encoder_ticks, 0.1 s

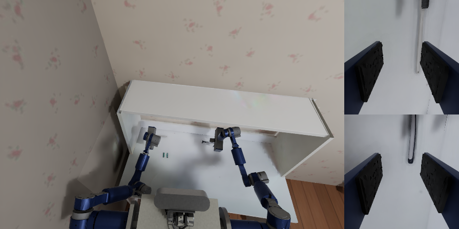R joints -45 80 70 -69 16 92 -70, 601 -278 78, 31 -3 -95, 95 -9 31, 40. L joints -118 -121 101 -78 29 85 -102, 603 195 84, 46 -3 -89, 88 -7 46, 39. Camera -78 27 1240, 63 3 -78, 6 -100 1
1530,2961,2846,1262,2226,3095,1249,40,709,672,3201,1160,2375,3015,891,39

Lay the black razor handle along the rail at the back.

1498,2910,2850,1155,2263,3158,1255,40,709,672,3201,1160,2375,3015,891,40
